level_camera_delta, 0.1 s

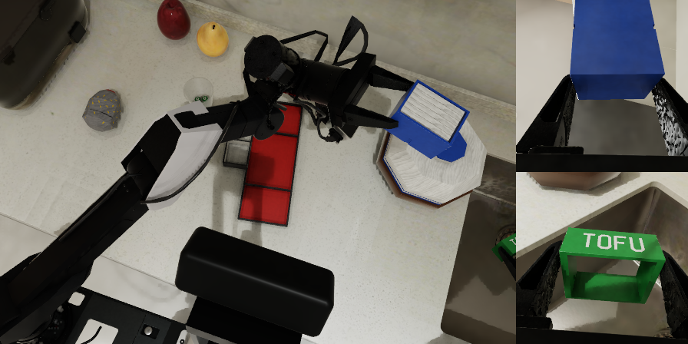R 522 732 64, -40 30 87, 90 -3 43, 74. L 190 436 218, 79 -39 -48, 55 8 83, 58. Camera 781, 1 96 28, 100 -1 0

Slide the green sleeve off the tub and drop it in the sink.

R496497505500498501515 L499498500500500500486
